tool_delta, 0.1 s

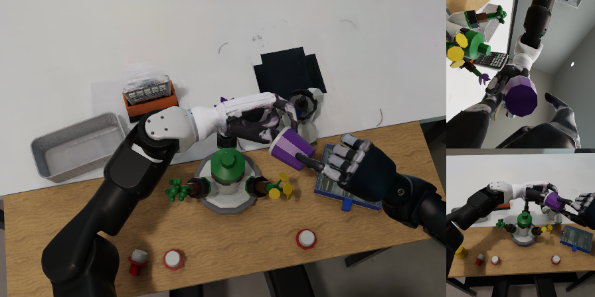R 125 729 251, -90 12 41, -24 -94 -25, 56, tips 1 85 170, 0 156 180, -12 94 122, -29 102 125, -46 105 121. L 114 730 297, 77 -7 -63, 63 0 78, 1, tips -2 113 155, -2 145 159, 11 110 106, 31 106 108, 49 108 108. Camera 1005, 0 94 35, 100 0 0

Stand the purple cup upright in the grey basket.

R500499490500500500505t500501500i500500500 L500500500500500500499t500500500
